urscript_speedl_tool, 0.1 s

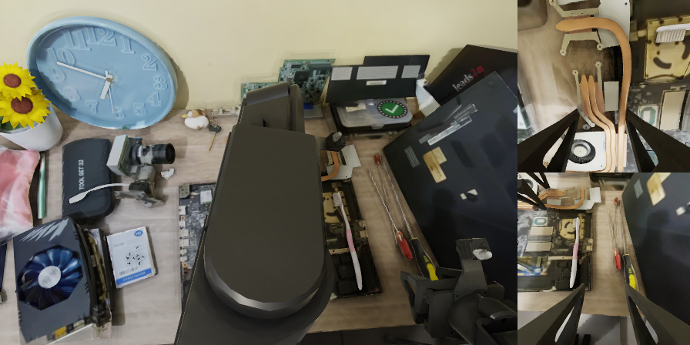R 301 490 66, -6 79 61, 99 -1 12, 59. L 97 552 293, 19 98 10, 7 9 -99, 67. Camera 585, 6 89 45, 100 -7 0

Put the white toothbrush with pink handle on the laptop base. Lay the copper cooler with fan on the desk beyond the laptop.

speedl(in_tool([0.000, 0.000, 0.000, 0.00, 0.00, 0.00]), a=5) # right
rq_move(103) # right
speedl(in_tool([-0.002, 0.003, -0.001, 0.00, 0.00, 0.00]), a=5) # left
rq_move(187) # left
